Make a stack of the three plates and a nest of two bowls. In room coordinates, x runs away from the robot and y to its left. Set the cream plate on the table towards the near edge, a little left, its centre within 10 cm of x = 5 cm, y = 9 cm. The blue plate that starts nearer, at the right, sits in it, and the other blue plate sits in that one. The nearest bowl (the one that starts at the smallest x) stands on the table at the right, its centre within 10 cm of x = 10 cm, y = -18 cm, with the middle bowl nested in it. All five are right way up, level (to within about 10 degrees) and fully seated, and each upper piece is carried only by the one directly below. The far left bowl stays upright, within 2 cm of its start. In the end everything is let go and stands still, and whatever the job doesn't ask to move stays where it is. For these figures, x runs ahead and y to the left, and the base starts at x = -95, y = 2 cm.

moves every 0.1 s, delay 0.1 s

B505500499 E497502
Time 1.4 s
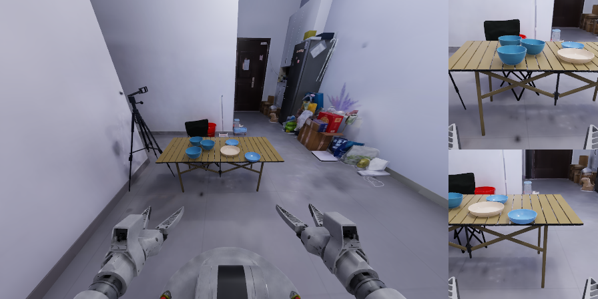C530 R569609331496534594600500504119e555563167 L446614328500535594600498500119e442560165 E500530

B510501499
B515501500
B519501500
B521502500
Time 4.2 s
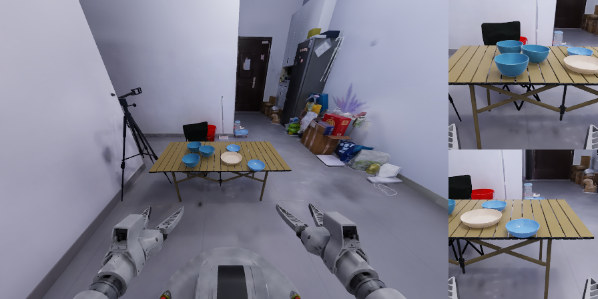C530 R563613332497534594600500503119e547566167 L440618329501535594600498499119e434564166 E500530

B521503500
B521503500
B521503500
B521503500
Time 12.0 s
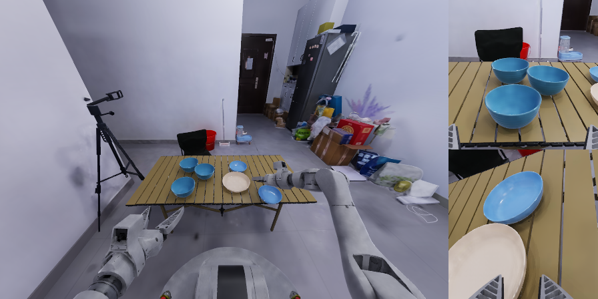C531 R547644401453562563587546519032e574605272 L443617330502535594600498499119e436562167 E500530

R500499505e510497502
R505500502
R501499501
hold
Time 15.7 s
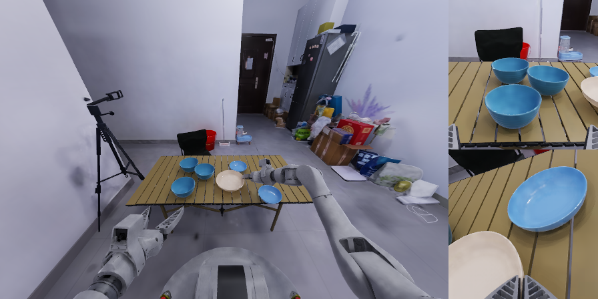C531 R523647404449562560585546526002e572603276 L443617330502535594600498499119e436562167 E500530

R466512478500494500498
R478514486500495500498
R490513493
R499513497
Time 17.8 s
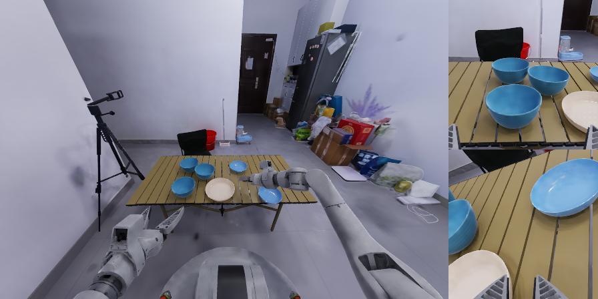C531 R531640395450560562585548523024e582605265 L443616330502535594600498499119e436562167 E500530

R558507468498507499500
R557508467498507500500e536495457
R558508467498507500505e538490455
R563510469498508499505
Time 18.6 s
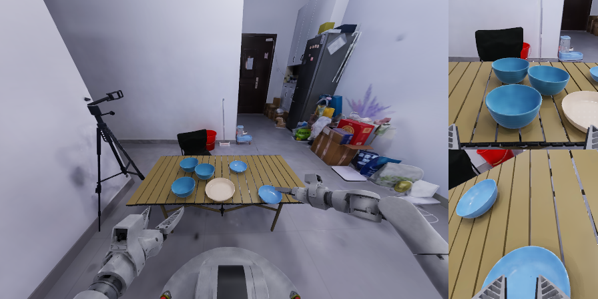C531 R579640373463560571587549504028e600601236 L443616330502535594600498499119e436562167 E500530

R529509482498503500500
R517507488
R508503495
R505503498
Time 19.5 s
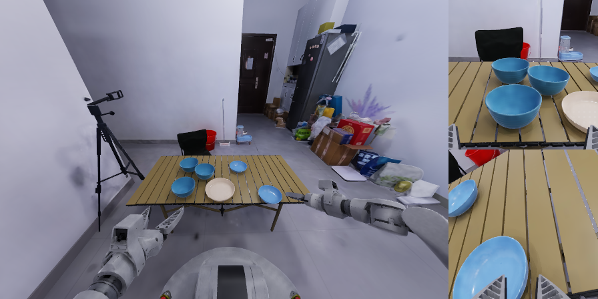C531 R587642368465561571587549501028e604597230 L443616330502535594600498499119e436562167 E500530

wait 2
R498505505
R495510511
R490514519
R490515525
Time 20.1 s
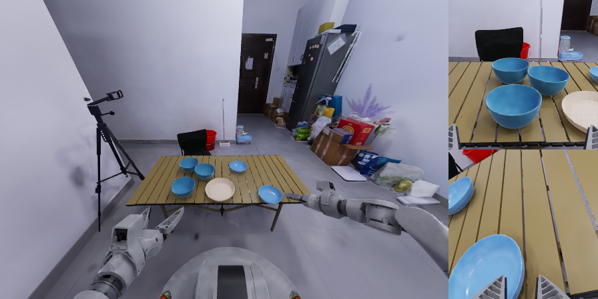C531 R585647371465562570587548500028e603598232 L443616330502535594600498499119e436562167 E500530

R491511523501501500493
R494506519502501500493
R495506514501500500487
R494505511500500501492
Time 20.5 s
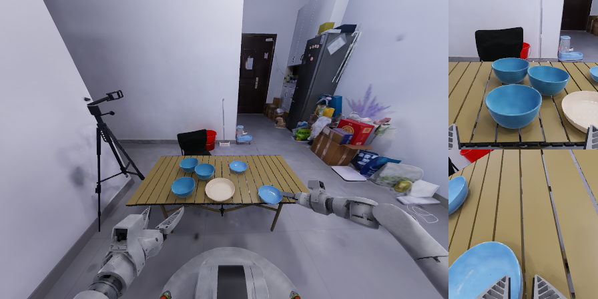C531 R583652378466562571588548500016e601600237 L443616330502535594600498499119e436562167 E500530

R496501507500500501483
R497499503501500500488
R498500501
R497501500
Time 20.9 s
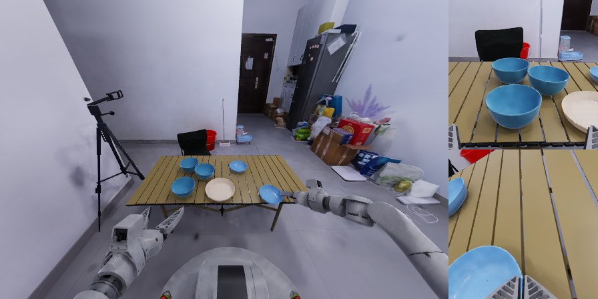C531 R583652380466561572588548500002e601600239 L443616330502535594600498499119e436562167 E500530

R497501499
R496496499
R497489499
R499479500
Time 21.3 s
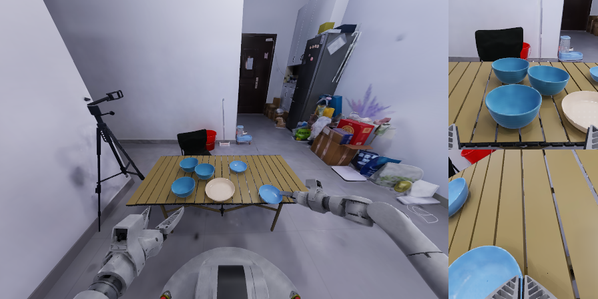C531 R582651380466561571587548500002e601600239 L443616330502535594600498499119e436562167 E500530

R500473501
R500476502
R500481502
R500489501
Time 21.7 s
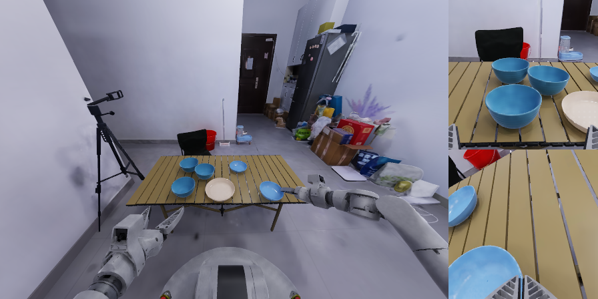C531 R582643380466561571587549500002e602600240 L443616330502535594600498499119e436562167 E500530

R500494502
R500497501
R501497501
R501497501
R500497501
R500498501
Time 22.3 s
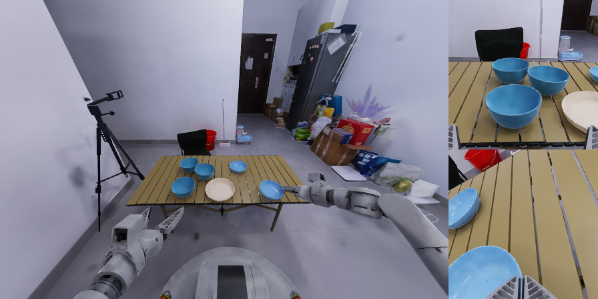C531 R582642380466561571587549500002e602600241 L443616330502535594600498499119e436562167 E500530

hold
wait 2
R493499502500499500498
R486500503499498500498
R467502506499495499498
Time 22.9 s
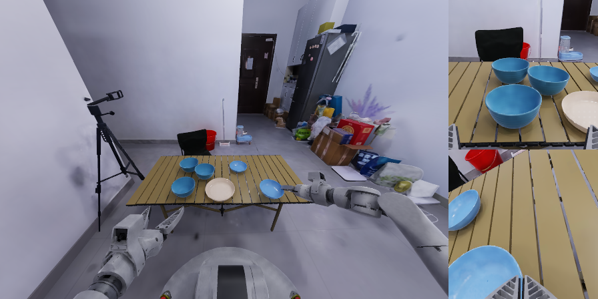C531 R580641381465561571588548501002e601600243 L443616330502535594600498499119e436562167 E500530

R455501510499494499498
R445499513500493499498
R439498515500492499498e491502525
R438497516500492499498e490501529
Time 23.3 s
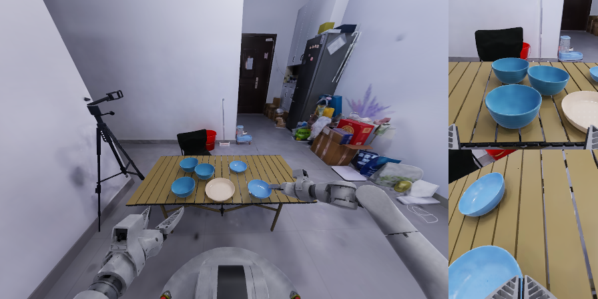C531 R557643384459564565588547509002e597602251 L443616330502535594600498499119e436562167 E500530

R443495519501493499498
R440495519501493499498
R440496519500492499498
R439497518500493499498
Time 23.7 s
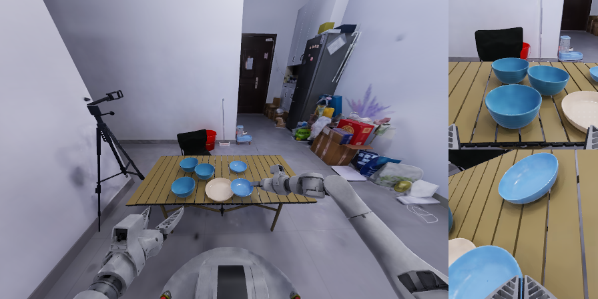C531 R533643390453565560587546519002e590603263 L443616330502535594600498499119e436562167 E500530

R440498519500494499498
R441504516500493499498e477495531
R447508516500492499498e481492530
R468511514501495499498
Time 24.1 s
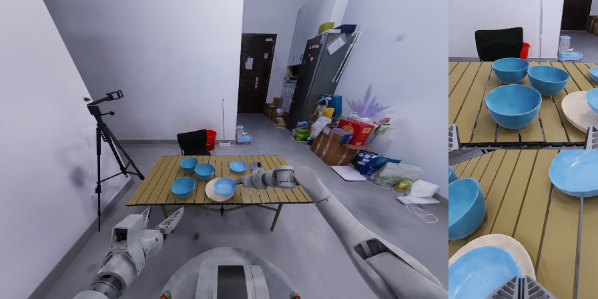C531 R509646395448566554585545527002e581602274 L443616330502535594600498499119e436562167 E500530

R483513510
R493514504
R497511501
R498506500
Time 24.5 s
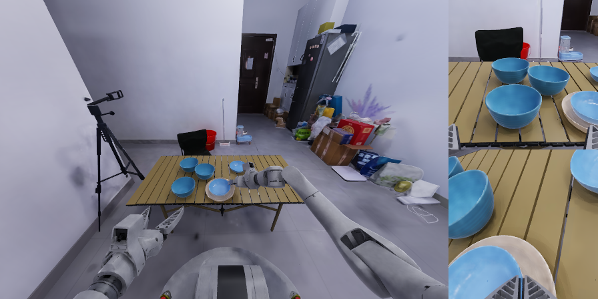C531 R505650398447566554585544529002e579601277 L443616330502535594600498499119e436562167 E500530

R499504499
R499504499
R499504499
R499504499
R499503499
R499502499
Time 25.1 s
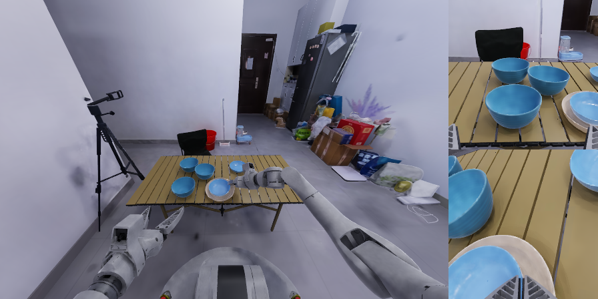C531 R505651398447566554585544529002e578601277 L443616330502535594600498499119e436562167 E500530

R499502499
R499502499
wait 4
R500500500500500500514
R500499500500500500512
R503493501500500500509
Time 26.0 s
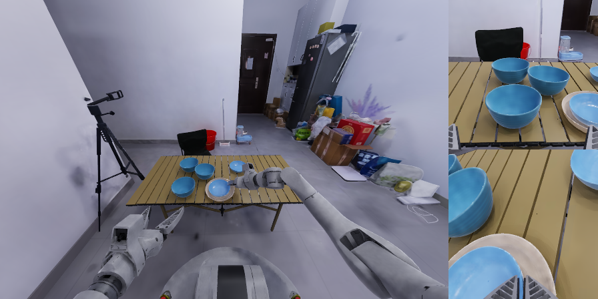C531 R505651398447566554585544529012e578601277 L443616330502535594600498499119e436562167 E500530

R506487503
R513478509500502501507
R519471514501505501507
R531478525501508501507
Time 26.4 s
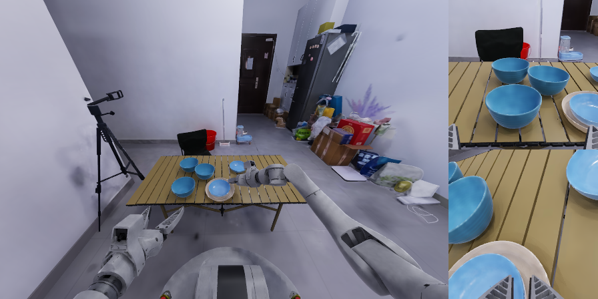C531 R510645400449566555586545526018e579600279 L443616330502535594600498499119e436562167 E500530

R538487534501509502505
R546493543502510502506
R550495547502511502500
R551496548502512502505
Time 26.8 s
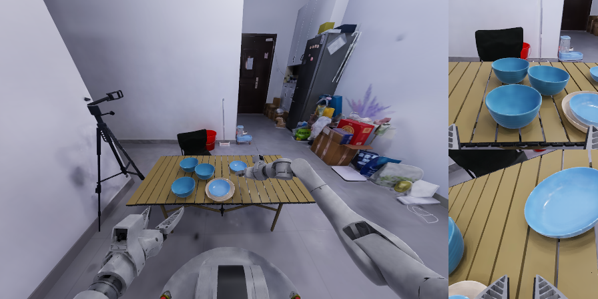C531 R526643414455564562587547515024e581597283 L443616330502535594600498499119e436562167 E500530

R551495549502511502500
R546495544502510502505
R542494540502509501500
R527495527501506501500
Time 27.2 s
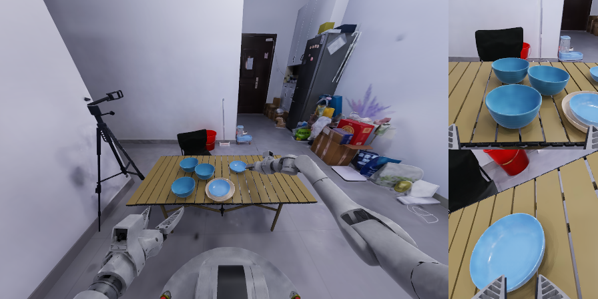C531 R544644431462562569587549504029e581593290 L443616330502535594600498499119e436562167 E500530

R516495518501504501500
R506496509
R502496504
R500496502
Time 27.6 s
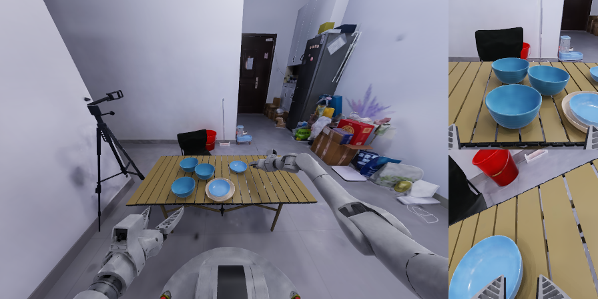C531 R548643435464561571587550501030e581590292 L443616330502535594600498499119e436562167 E500530

R500496502
R500496502
R500498501
hold
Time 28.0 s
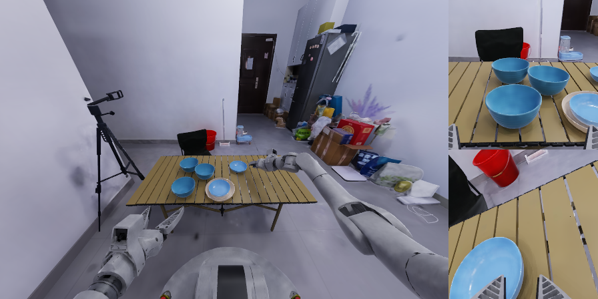C531 R548643435464561571587550501030e580590293 L443616330502535594600498499119e436562167 E500530

hold
R497504506
R494509512
R490514519
R487516524
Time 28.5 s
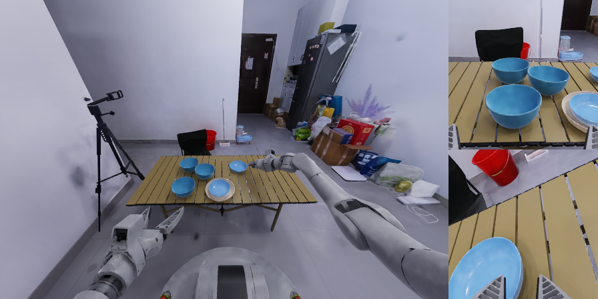C531 R546647439464561571587549501030e577588296 L443616330502535594600498499119e436562167 E500530

R489511521500500500491
R492506517500500500491
R494504513501500500487
R495504511501500501492
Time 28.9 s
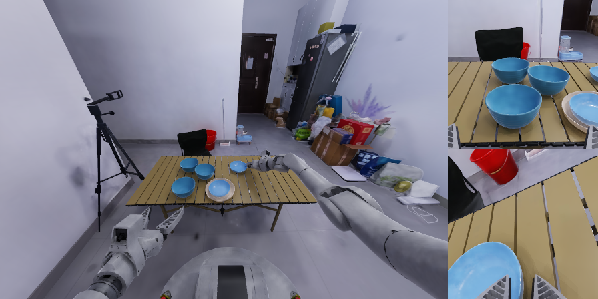C531 R543652446465561571587549501016e571582303 L443617330502535594600498499119e436562167 E500530

R497503506500500500483
R499500503500500500487
hold
hold
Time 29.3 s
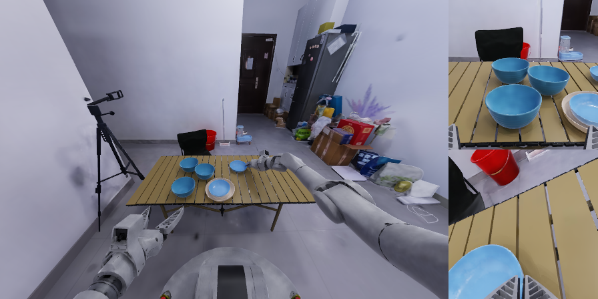C531 R542652447464561571587550501003e568580305 L443617330502535594600498499119e436562167 E500530

hold
R500494500
R500488500
R501481499
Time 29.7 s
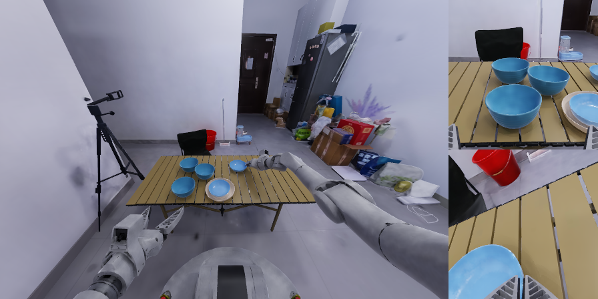C531 R541649448464561571587549502003e569580305 L443616330502535594600498499119e436562167 E500530

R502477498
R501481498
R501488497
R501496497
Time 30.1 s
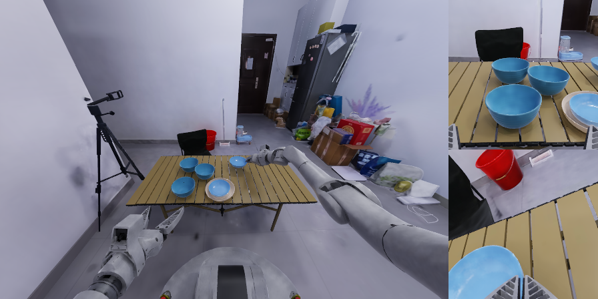C531 R541641448464560571587549502000e571580305 L443616330502535594600498499119e436562167 E500530

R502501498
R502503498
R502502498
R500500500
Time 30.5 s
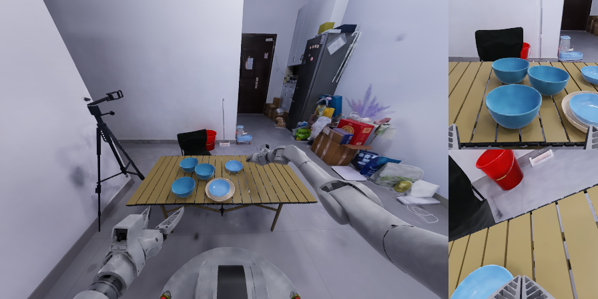C531 R542641448464561571587549502000e572580305 L443616330502535594600498499119e436562167 E500530

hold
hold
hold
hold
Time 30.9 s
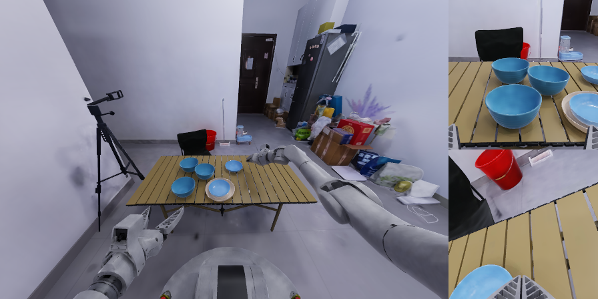C531 R542641448464561571587549502000e572582303 L443616330502535594600498499119e436562167 E500530

R498500493500501500514
R497501485501503500509
R495509471500505500523
R493514462499507500516
R492514466498506500517
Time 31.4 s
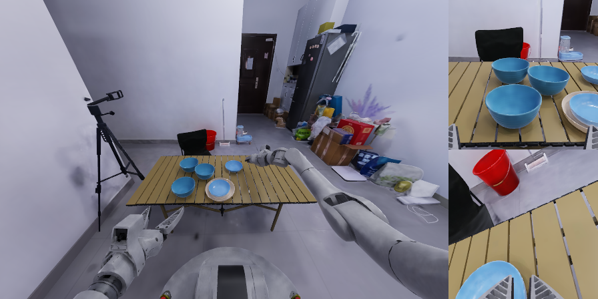C531 R541639440470560574587549496022e573589296 L443616330502535594600498499119e436562167 E500530

R492512475499504500509
R496506488500502500505
R499504495
hold
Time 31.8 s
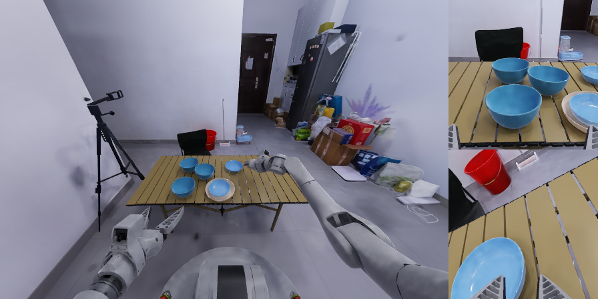C531 R538642434472561575587549493031e572596289 L443616330502535594600498499119e436562167 E500530

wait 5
R498505506
R495510513
R490514521500499500496
R488515526
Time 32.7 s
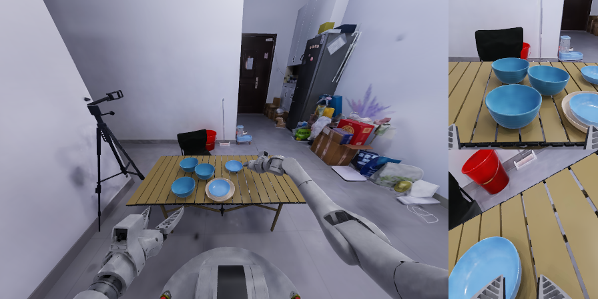C531 R537647438472561574586550492030e569594291 L443616330502535594600498499119e436562167 E500530

R491511523501500499491
R492506519501500499494
R493505514501500500489
R494503511501499500492
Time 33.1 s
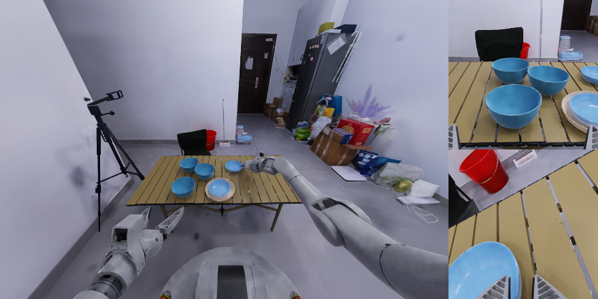C531 R535652445473561575586550491017e565589297 L443616330502535594600498499119e436562167 E500530

R496501506500499499483
R498498504500500499487
R498498502
R499499501
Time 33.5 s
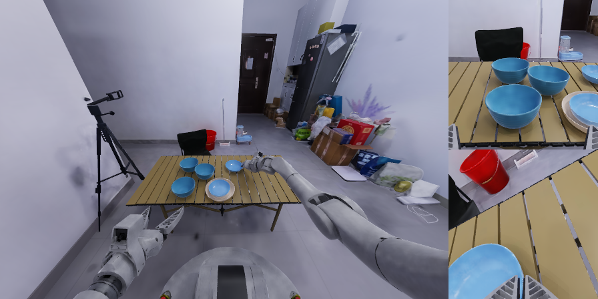C531 R534653446472561574586550491003e563587299 L443616330502535594600498499119e436562167 E500530

hold
R500493501
R500487501
R499479500
R500474500
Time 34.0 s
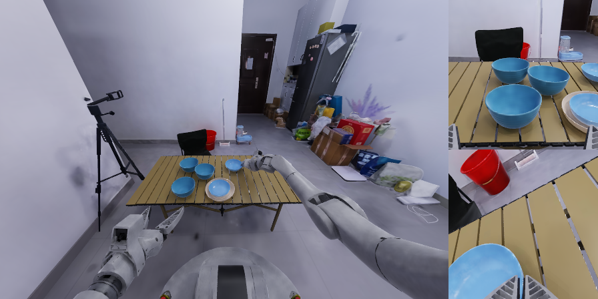C531 R534648447473561575587549492003e564587299 L443616330502535594600498499119e436562167 E500530

R500479499
R500485498
R500493499
hold
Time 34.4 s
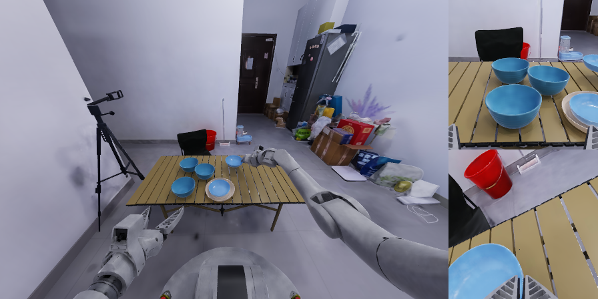C531 R534641447473561575587549492003e565587300 L443616330502535594600498499119e436562167 E500530

R500502498
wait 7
R496500493500498500496
R492500486500496500496
R484501471500492499496
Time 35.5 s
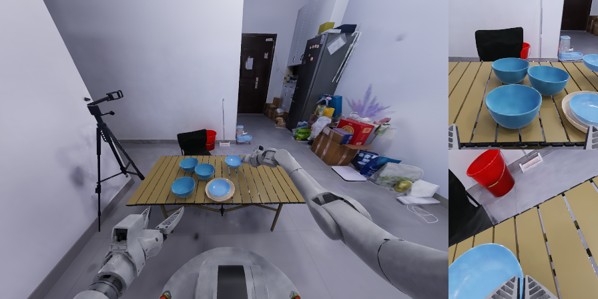C531 R532641444470561574587549494003e567589297 L443616330502535594600498499119e436562167 E500530

R478502459499489498496
R473504449499487498496
R471504445499486498496
R471505442499486498496
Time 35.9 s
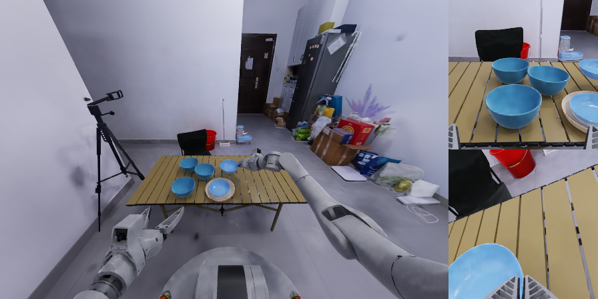C531 R520640426459562567587548510003e572595289 L443616330502535594600498499119e436562167 E500530

R471504442499486498496
R471505444498486498496e506512479
R473505448499487498496e505510482
R478510462499491499496
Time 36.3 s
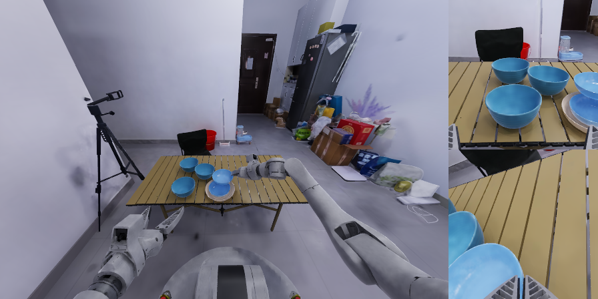C531 R508640404448563558585546526003e576600281 L443616330502535594600498499119e436562167 E500530

R485517475499493499496
R492516487499496500496
R499512497
R500508500
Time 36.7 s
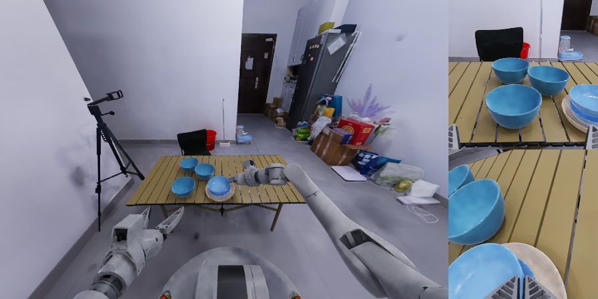C531 R504645398445564554583546530003e577602278 L443616330502535594600498499119e436562167 E500530

R500504500
R500502500
R499502500
R499502500
R499502500
